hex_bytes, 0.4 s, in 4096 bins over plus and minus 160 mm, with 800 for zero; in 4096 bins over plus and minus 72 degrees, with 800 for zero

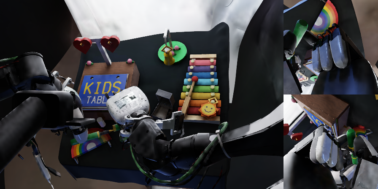R -200 645 361, -50 86 9, 28 26 -92, 15, tips 14 88 73, 13 47 77, 17 73 10, 36 72 1, 51 71 -11. L -294 619 323, 67 66 -35, -42 72 54, 14, tips 39 -91 71, 37 -49 73, 22 -73 14, 35 -72 0, 48 -70 -14. Camera 724, -18 80 57, 98 22 0

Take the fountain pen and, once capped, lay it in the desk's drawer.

6C881086D7FF805804FFF8008008008008008008008008008008008008008008008058127EE7F48007F9FFF800800800800800800800800800800800800800800800
